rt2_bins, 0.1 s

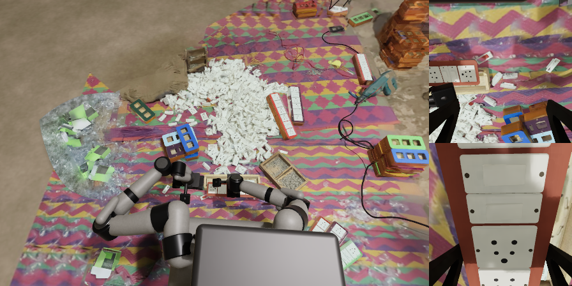R 378 -31 77, 1 0 -100, 100 3 1, 81. L 305 180 277, 1 -1 -100, 1 100 -1, 89. Camera -125 40 1434, 50 3 -86, 6 -100 0

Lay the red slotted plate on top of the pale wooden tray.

0 139 129 129 129 129 129 62 128 128 128 128 128 128 2
